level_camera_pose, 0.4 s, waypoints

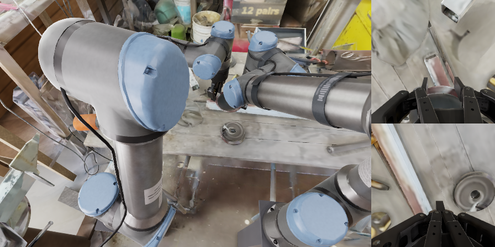R 207 679 523, 1 100 -1, -54 0 -84, 0. L 96 682 594, -1 100 1, 53 0 85, 47. Camera 765, -5 83 55, 100 6 0
R552670381501600499446500416000 L524670399499600501553500585047

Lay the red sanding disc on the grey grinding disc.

R552669365500600500447500415000 L526670382500600500553500585046
